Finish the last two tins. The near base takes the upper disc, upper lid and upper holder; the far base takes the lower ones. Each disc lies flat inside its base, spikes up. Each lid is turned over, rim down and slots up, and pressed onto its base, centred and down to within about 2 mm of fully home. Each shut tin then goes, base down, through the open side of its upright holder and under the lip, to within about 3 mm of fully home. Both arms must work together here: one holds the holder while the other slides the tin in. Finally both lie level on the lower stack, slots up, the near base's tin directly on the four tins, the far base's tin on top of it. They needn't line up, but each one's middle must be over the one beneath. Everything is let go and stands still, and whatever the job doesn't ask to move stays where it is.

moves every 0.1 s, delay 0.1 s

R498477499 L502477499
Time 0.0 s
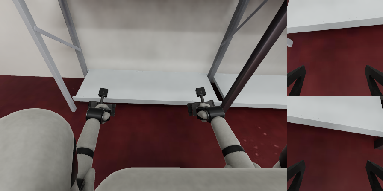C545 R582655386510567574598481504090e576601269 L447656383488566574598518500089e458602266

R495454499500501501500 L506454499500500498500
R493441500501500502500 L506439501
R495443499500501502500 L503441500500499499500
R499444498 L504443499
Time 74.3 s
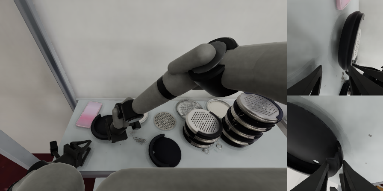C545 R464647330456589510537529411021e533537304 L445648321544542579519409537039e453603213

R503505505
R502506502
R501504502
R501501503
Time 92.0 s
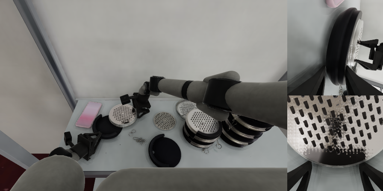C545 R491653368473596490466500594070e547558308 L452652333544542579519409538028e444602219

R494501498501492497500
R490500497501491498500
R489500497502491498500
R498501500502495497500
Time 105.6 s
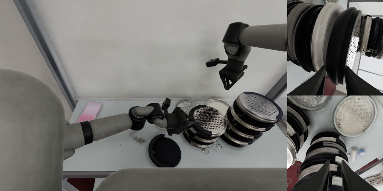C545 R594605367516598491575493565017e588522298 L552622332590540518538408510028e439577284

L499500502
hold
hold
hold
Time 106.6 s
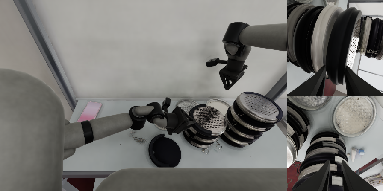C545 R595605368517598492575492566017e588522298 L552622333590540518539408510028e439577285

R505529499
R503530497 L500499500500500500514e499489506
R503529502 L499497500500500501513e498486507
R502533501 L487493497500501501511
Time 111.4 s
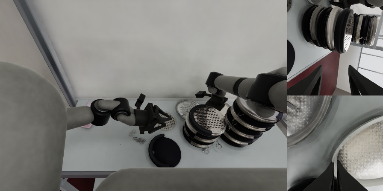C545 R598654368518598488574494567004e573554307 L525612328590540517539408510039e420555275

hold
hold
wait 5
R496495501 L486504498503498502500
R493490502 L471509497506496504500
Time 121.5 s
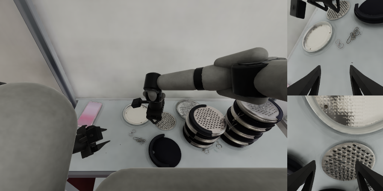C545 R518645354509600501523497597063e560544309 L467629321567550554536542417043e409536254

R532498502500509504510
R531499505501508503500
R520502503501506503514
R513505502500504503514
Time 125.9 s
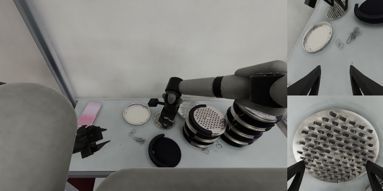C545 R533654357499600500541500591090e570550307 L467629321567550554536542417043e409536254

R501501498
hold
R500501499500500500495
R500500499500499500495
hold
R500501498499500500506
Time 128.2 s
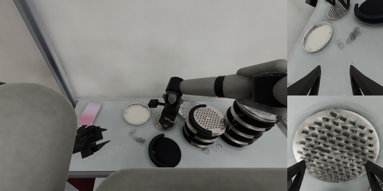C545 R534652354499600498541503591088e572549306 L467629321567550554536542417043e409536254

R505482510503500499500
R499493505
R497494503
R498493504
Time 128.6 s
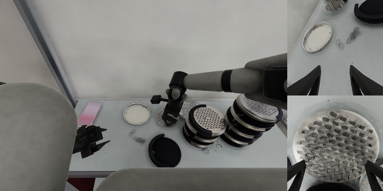C545 R536648356500600499541501591088e574545306 L467629321567550554536542417043e409536254

R498493504
R498494503
R499495503
R499496503
R499497502
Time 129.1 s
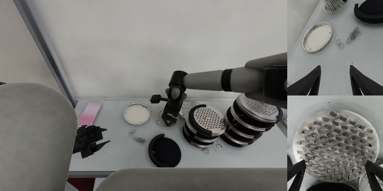C545 R536647356500600499541501591088e574544306 L467629321567550554536542417043e409536254

R501498501
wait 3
R485500505500493500500
R471500510500486500500
R471500510501487501500
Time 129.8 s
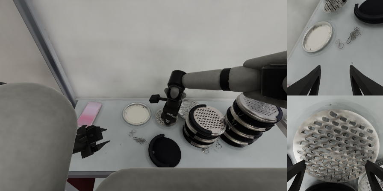C545 R533647357500600499536501593088e572544307 L467629321567550554536542417043e409536254

R471499510501487501500
R473501512501485499500
R480500511501488499500
R471499509500487500500
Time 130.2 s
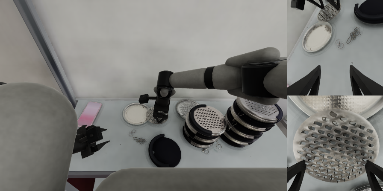C545 R521647361500600499518501598088e562544308 L467629321567550554536542417043e409536254

R471501512500485500500
R477501510501488500500
R473502507500487500500
R472503509500485499500
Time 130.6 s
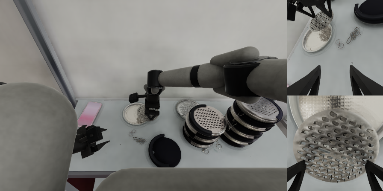C545 R510646365499600500501500600088e553545309 L467629321567550554536542417043e409536254

R476503507500488500500
R475506502499489500500
R482508503499490500500
R484507503499491500500e483510497
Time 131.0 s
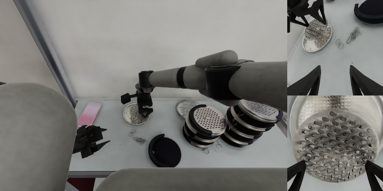C545 R502647368500600500484500599088e543546308 L467629321567550554536542417043e409536254

R484505502499493500500
R490509500499496500500
R496511498
R500511497
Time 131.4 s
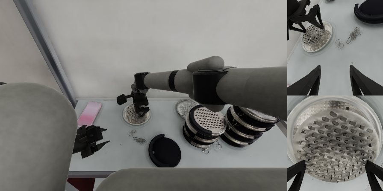C545 R497649370500600500476500597088e537549307 L467629321567550554536542417043e409536254

R501508498
R499507498
R499508498
R500510498
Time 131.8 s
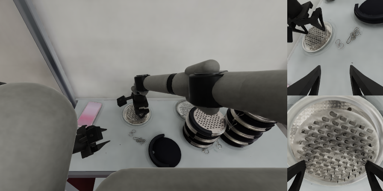C545 R497652370500600500476500597088e535551306 L467629321567550554536542417043e409536254

R501508498
R500504498
R499502499
R500502499
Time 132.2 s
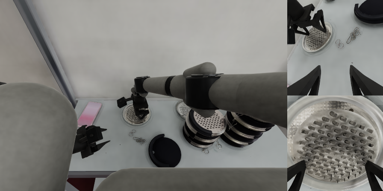C545 R496653370500600500476500597088e534552306 L467629321567550554536542417043e409536254

R501502498
R502503498
R501502498
R501501498
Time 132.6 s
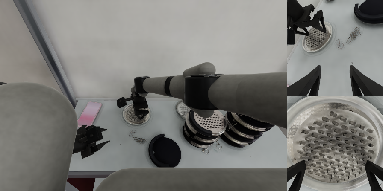C545 R496654370500600500476500597088e534552306 L467629321567550554536542417043e409536254

hold
hold
R501499500500500500514
hold
hold
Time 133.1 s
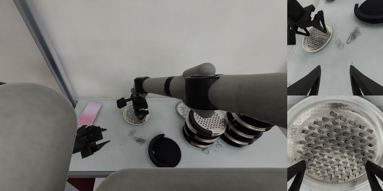C545 R496654369500600500475500597089e534552306 L467629321567550554536542417043e409536254

hold
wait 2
R500490500 L503494505505504504500
R500480500 L506489510509508507500
R510481503502507500493 L508484516512509508500
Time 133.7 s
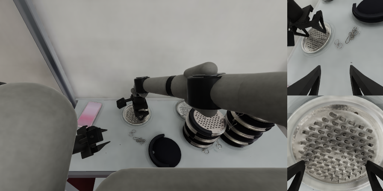C545 R496653368499600498476501597090e536551306 L467629321568551553531545417043e409536254

R520487504502515499493 L508481519513509508500
R527494504502519499489 L509482517513509508500
R525495502502519499493 L509482517513509508500
R521493502503518500490 L509482517513509508500
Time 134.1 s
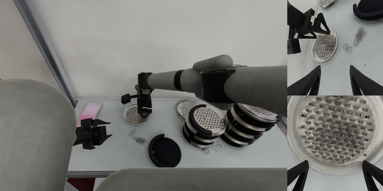C545 R504649367500600499497501600077e543548308 L470624326569551552514561422043e410535255

R519492502502518500494 L509482517513509508500
R521492503502519500489 L510482517513509508500
R521493503502519500493 L510482517512509508500
R520493502502518500489 L510482517512509508500
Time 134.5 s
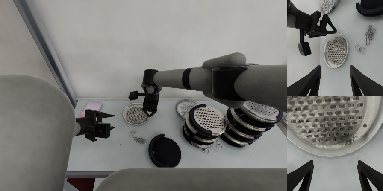C545 R512647367501600500523500597063e550548309 L473618332570550551497574432043e410534256

R521494501502518500493 L509483516512509509500
R521495500502519500489 L509484515512509509500
R522497499501519500493 L510484516512509509500
R522498498501519500490 L510484516512510508500
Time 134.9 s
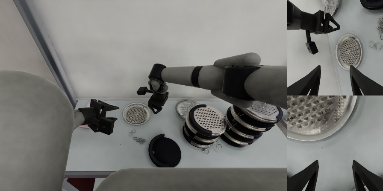C545 R521645367502600502548497588048e556549309 L476612338570550550480582446043e410533258

R521497498501519499494e520514498 L510483516512510508500
R521497498501518499489 L510483515512509509500
R522499496501518500493 L510483514512510509500
R524500496500519500489 L507488509507506505500e498505501
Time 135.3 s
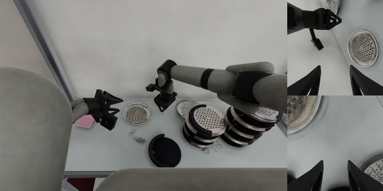C545 R529643367503600503569496572033e564553309 L479607343571551549464586464043e410534260

R526499498500519500493 L503494504503502501500e498504499
R527501500501515500492 L502505494
R526503501501509499500e511493498 L498507495
R524503502500507499500e506486500 L498499501
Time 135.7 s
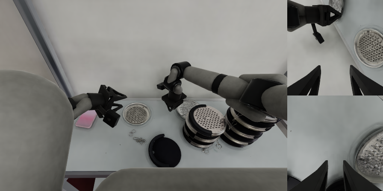C545 R540644365503600502584496553020e571557307 L482605345572550549461587469043e410535260

R517498506501505499500 L499499501
R510495509502502500500
R509499506
R512500507
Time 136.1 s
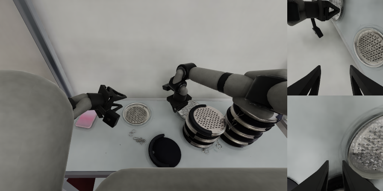C545 R544644366504600501586496550020e572555307 L482605345572550549461587469043e410535260

R513500506e500489501
R511499506e499488501
R508497507
R507496508
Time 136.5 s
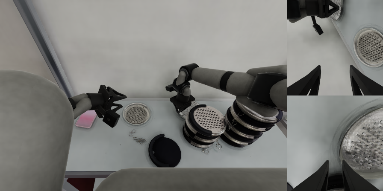C545 R548645366504600501586496550020e573553307 L482605345572550549461587469043e410535260

R509499506
R507499504
R504498504
R501498505
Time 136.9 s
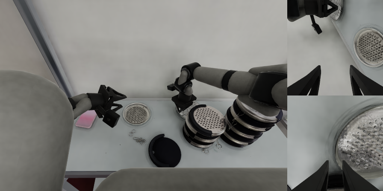C545 R550645367504600501587496550020e573552307 L482605345572550549461587469043e410535260

R501498505
R501498505
R500498503
R500498502
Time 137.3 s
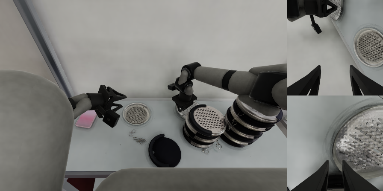C545 R551645367504600502587495550020e573552307 L482605345572550549461587469043e410535260

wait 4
R499507500
R498513500501500501500
R495515497
R497512495
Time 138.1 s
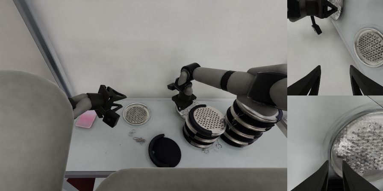C545 R551647369505600504586494550020e572552307 L482605345572550549461587469043e410535260

R499510496
R499509498
R499510497
R498510497
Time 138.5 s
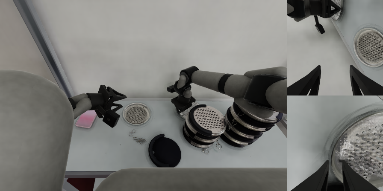C545 R551650369505600504586494550020e571554307 L482605345572550549461587469043e410535260

R498509498
R498509498
R498507497
R498504497
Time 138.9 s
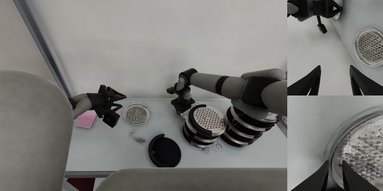C545 R551653369505600504586494550020e569555307 L482605345572550549461587469043e410535260

R498502497
R499502498499501501481
R499502498499501501481
R500501498499500500494
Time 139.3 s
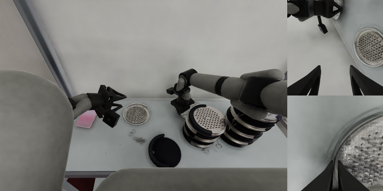C545 R551653369504600504587495550007e569556307 L482605345572550549461587469043e410536260

R500501497499500500495
R500501497499500500495
R499501498
R500501498
R499501498
R499501498
R499501498
R500501498
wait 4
R500501498
hold
hold
R499497499 L502501502
R499492500 L505503504
R499489502 L506505505
R498485505 L508505505
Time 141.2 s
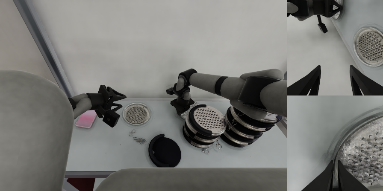C545 R550653368504600502587496550007e568556307 L482605346572549549461587470043e410536261

R486482505 L506506504
R473481505 L505505503
R463481505 L505504504
R472485506503499500495 L503504503
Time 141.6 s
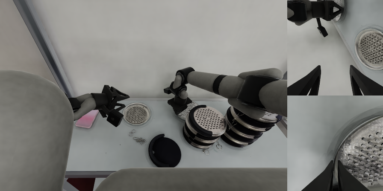C545 R544650367504600501587496549007e568555308 L485606347572549549461587470043e410539262

R475484503503494502495 L503504503
R475482500503491502495 L504506503
R479483501502492501495 L504505503
R486481503503488502495e503482501 L502503502
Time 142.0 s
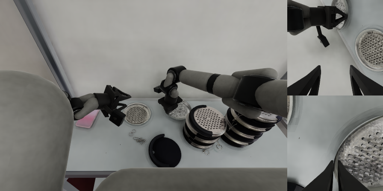C545 R532647364500600501583500555007e566555308 L486608348572549549461587470043e411541263

R488480502504483504495e510478500 L499502501
R491479505505482505495 L499502501
R497479507506483505495
R499482504505482505495
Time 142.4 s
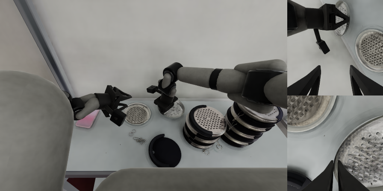C545 R525643361491600501569506573007e569550308 L487608349572549549461587470043e411542263

R498482503505481505495
R499481504505482505495
R498481503505482505495
R500482503505482505495
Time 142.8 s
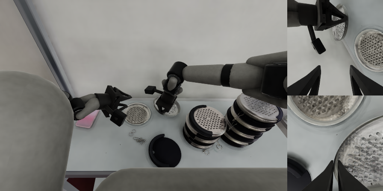C545 R523639359482598499547509588007e575543306 L486608349572550549461587469043e411542263

R499483502504482505495
R499483502504482505495
R498483501505481505495
R498483500505481505495
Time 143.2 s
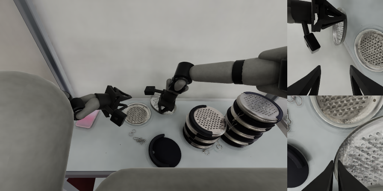C545 R522636356474596495522511597007e579538304 L486608349572550549461587469043e411542263

R499483500504482505495
R499483501504482506495
R498484500504482506495e511493494
R498485499504481505495
